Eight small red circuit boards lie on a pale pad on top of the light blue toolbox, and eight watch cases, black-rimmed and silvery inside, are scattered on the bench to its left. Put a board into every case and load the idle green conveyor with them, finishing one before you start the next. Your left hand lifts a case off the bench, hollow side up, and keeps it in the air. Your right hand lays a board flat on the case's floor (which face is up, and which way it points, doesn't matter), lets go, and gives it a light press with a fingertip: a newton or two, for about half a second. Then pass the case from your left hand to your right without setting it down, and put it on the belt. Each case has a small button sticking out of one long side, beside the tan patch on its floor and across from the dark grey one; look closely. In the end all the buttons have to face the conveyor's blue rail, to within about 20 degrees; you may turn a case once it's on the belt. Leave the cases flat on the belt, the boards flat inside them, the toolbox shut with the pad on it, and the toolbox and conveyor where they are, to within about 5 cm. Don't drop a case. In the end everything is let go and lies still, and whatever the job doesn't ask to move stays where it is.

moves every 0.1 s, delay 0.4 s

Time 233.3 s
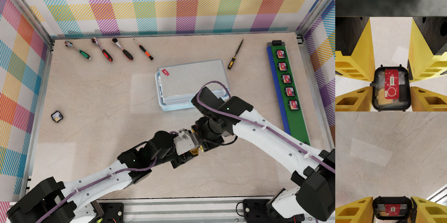C569 R521703293474596490541502409037 L517701294580551532538499408037

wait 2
L500501500499500501520
L500501499499501501520
R512500500499493500490 L490502496499500501519
R522501503500486501490 L481502492
R544503505501474501490 L461503493499493501500
R561505503501464502490 L442509496498487501500
R575507500500458502490 L428515508498476501500
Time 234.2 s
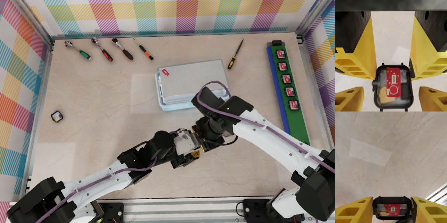C569 R522703292475596489541501409037 L517701293579552532538499408055

R581509496498455503490 L421519517497468501500
R581509495498454503490 L419522523497464501500
R581510496498453502490 L419522524497462501500
R582513497497453500490 L419521524498462500500
R582516499496453500490 L420520523498462499500
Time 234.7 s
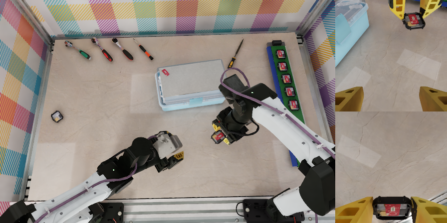C569 R545704299479597485561501421037 L500700293576548544550499414056

R582515503496453500490 L419518524499462498500
R582512507497454500490 L420515525500462498500
R580511508497456500490 L421512525502463497500
R578512507497458500490 L422507526505463497500
R568513506497465500490 L421504526507462497500
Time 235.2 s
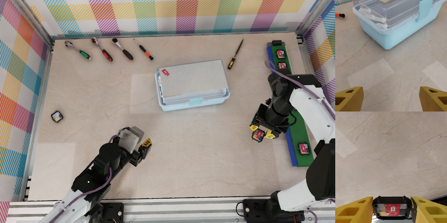C569 R580707301486596476588501453037 L470703302548545575585499447056

R558514507497471500490 L420503526508462497500
R538519507498479500490 L421504523508462498500
R524524508499486500490 L422503521509462498500
R511526505500491500490 L424500521509463499500
R505528506501495500490 L423496523510462500500
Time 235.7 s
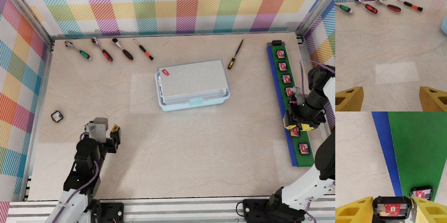C569 R612710305497596473599500489037 L439708312506545589600498494056

R503525503500496500490 L426493527510465501500
R501523499498497500490 L429496526509469501500
R500519499498497500490 L440501520505477501500
R500516499499497500490 L450506515502484500500
R500515499 L464506510501490500500
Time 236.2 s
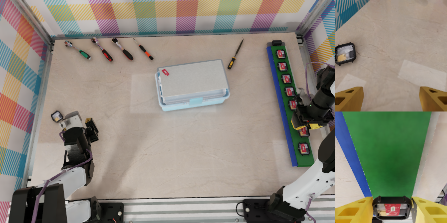C569 R620715307500596471600500500037 L410717318465549580591499540056

R500515499 L473507506501494500500
R500514500 L485505503501497500500
R501513500 L492503502
R501511500 L497500503
R500508501 L497499504
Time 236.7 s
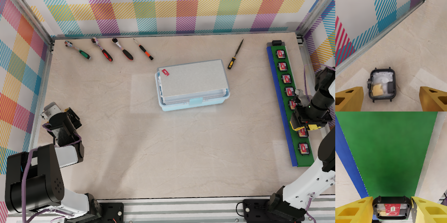C569 R620716306500596471600500501037 L391720325446547570579499562056

R500505501 L497500503
L497500503
L498500502
L499499502
L499499502
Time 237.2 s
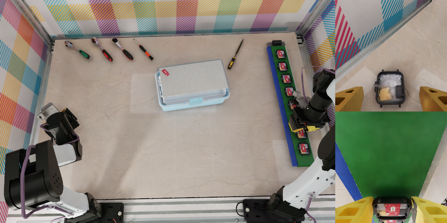C569 R620720306500595470600500503037 L388721325444548568577499564056

hold
hold
hold
hold
hold
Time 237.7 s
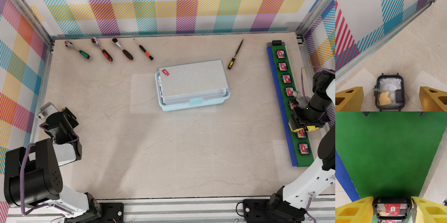C569 R620720306501596471600500503037 L388720326444546569577498564056

R499499498499500501514
R499498497498500501510
R498488496497501501509
R497478495497501502500
R487465502501501500500
R478456511506500499500
R458452521512498498500
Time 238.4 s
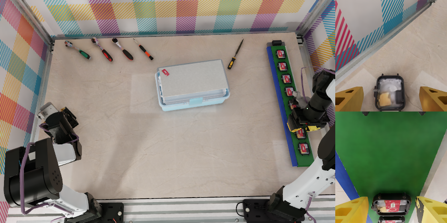C569 R620720306501595470600500503047 L388721326444546569577498564056

R442448529518496497500
R431448533522495498500
R428451533523495500500
R428456533523495502495
R428458535524495504495
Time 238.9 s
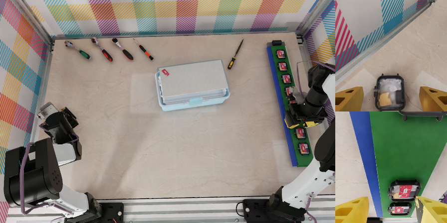C569 R614713310504596472600498508046 L388721326444546569577498564056

R427459538526494506500
R425459543528494508500
R423459545529493510500
R421459547530492512500
R419462548529491514500
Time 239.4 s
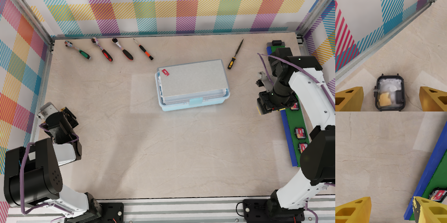C569 R586702321511599493597491524042 L388721326444546569577498564056

R418466548527491515500
R416471550526490516500
R413474549524489517500
R412476548524488519500
R410474548524488521500
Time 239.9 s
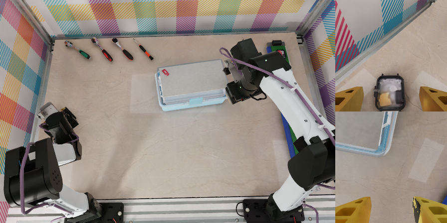C569 R558693333503598520592489537042 L388721326444546569577498563056

R411475546522487523500
R411476545521487523500
R417481539517488521500
R424485534513489518500
R436490527509492514500 L499505501
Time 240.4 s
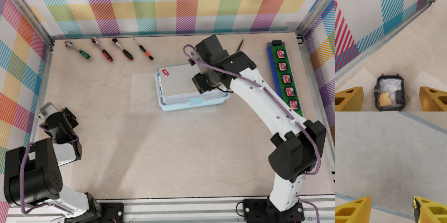C569 R529692347487591538586491551042 L388721326444546569577498563056

R447494523506495510500 L498510502498500499500
R463495515504497508500 L497513503
R476497508502498507500 L497509504499500499500
R487497501500499505500 L497504505
R490495501500499505500 L498501505502500500500
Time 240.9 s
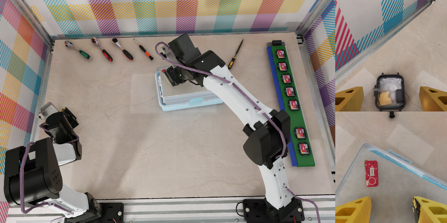C569 R504696359472585545580496559042 L388722326445548568577499564056

R490498500500499505500 L498500505502500500500
R491500500499499505500 L498502504501500500500
R491502499499499504500 L499502503
R492504498498499504500 L499502502
R492504498499499504500 L500502500
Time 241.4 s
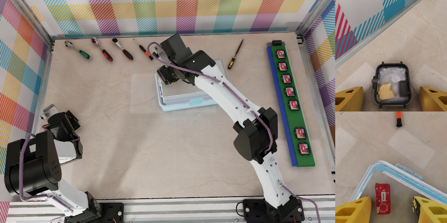C569 R499699361470584545579496561042 L387727326445552566577500564056

R492504498498499504500
R492504498498499504500
R492504498498499504500
R492504498498499504500
R492504498498499504500
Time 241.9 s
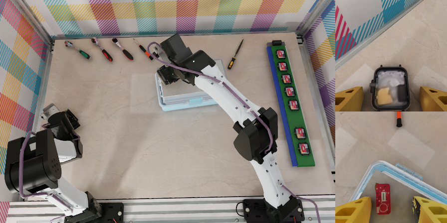C569 R499699361470584545579496561042 L387727326445551566577500564056

R492504498499499503500
R493504498499499503500
R495503499
R497503498
R498503498
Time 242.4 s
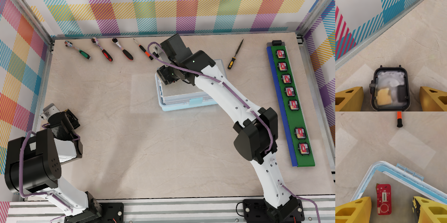C569 R499699361469584545580497561041 L387727327445550567577500564056

R498503498
R499503498
R499503498
R499503498
R499503498
R499503498
R499503498
R499503498
R499503498
R499503498499499499460 L500501499499500499460
R499503498499499499460 L500501499499500499460
R499502497499499499482 L500501499499500500462
R500502497499499499489 L499501498499500500464
